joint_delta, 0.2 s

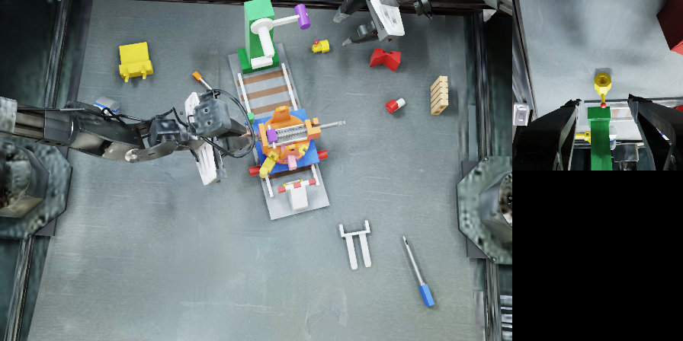R joints -61 23 8 36 57 83, 336 -144 57, -16 47 -87, -95 -31 1, 45. L joints 7 0 46 -27 -22 19, 87 23 114, 25 -85 -47, 96 29 -2, 0. Camera -184 7 948, 25 1 -97, 5 -100 1

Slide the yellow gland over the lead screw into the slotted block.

R510512499506485494501
